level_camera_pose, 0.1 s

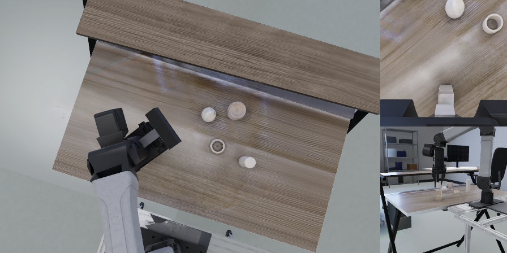R -131 753 6, 24 95 21, 58 3 -82, 26. Camera 848, 0 100 9, 100 0 0
R467688252524595521558503418026

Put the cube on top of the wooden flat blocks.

R467690251527594519558500418000
